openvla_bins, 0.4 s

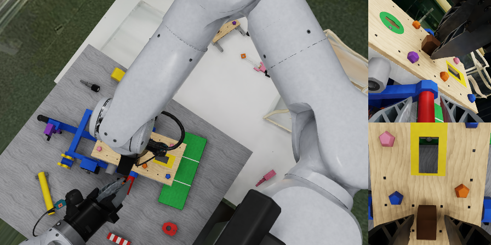R -102 62 997, 0 25 97, -33 91 -23, 27. L -132 140 996, 62 -60 50, 67 7 -74, 26. Camera 1240, 0 -23 -97

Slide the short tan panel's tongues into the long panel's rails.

128 128 128 128 128 128 87 128 128 128 128 128 128 85
